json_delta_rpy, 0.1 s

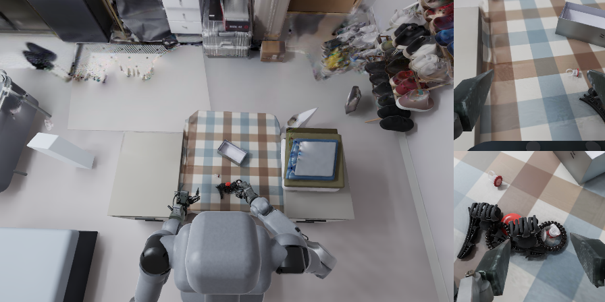R 344 -90 111, 51 32 -80, 58 -82 4, 62. L 311 201 230, 82 -15 -55, -17 -99 1, 88. Camera 63 1 1528, 34 0 -94, 3 -100 1

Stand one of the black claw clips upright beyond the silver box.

{"right": {"position": {"x": 2.4, "y": 4.7, "z": -4.7}, "rotation": {"roll": -0.4, "pitch": 0.8, "yaw": 1.4}, "grip": 0.70}}
